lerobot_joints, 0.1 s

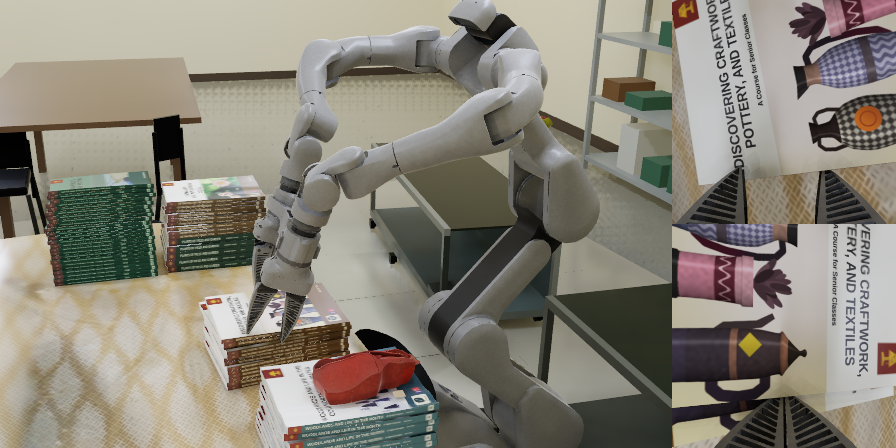R joints 41 -7 -111 -84 62 -63 9, 571 52 123, 35 6 -94, 94 -3 35, 0. L joints -37 61 109 -90 -9 10 -48, 614 276 135, 29 -19 -94, -92 23 -33, 62. Camera 977 1686 893, -32 -88 -34, -94 34 0
{"right_j1.pos": 40.8, "right_j2.pos": -7.0, "right_j3.pos": -110.7, "right_j4.pos": -83.7, "right_j5.pos": 62.2, "right_j6.pos": -62.6, "right_j7.pos": 8.5, "right_grip.pos": 0, "left_j1.pos": -37.3, "left_j2.pos": 61.1, "left_j3.pos": 108.7, "left_j4.pos": -89.6, "left_j5.pos": -9.1, "left_j6.pos": 9.7, "left_j7.pos": -48.2, "left_grip.pos": 51}

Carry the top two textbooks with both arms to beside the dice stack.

{"right_j1.pos": 41.2, "right_j2.pos": -6.9, "right_j3.pos": -110.3, "right_j4.pos": -83.9, "right_j5.pos": 61.9, "right_j6.pos": -61.4, "right_j7.pos": 9.2, "right_grip.pos": 0, "left_j1.pos": -37.4, "left_j2.pos": 61.2, "left_j3.pos": 108.1, "left_j4.pos": -90.4, "left_j5.pos": -10.0, "left_j6.pos": 8.8, "left_j7.pos": -48.2, "left_grip.pos": 51}
